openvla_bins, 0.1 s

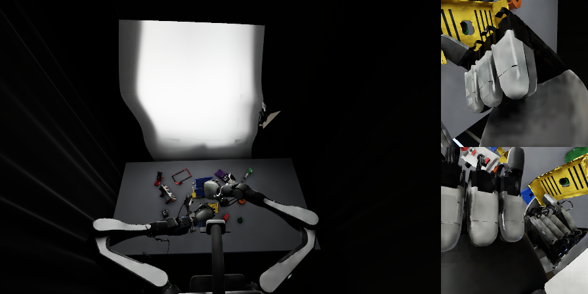R -7 238 1099, 17 41 89, 98 5 -21, 90, tips 25 135 75, 29 18 84, 25 75 10, 40 75 -2, 55 74 -17. L -109 356 1102, -12 42 90, 99 -5 15, 2, tips 35 -86 65, 34 -56 67, 16 -73 11, 30 -72 -4, 44 -72 -18. Camera 1192, 3 -62 -79

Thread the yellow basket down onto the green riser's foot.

128 128 128 128 128 128 255 128 128 128 128 128 128 128 128 128 128 128 128 128 128 128 129 129 130 129 129 128 0 128 128 128 128 128 128 128 128 128 128 128 128 128 128 128
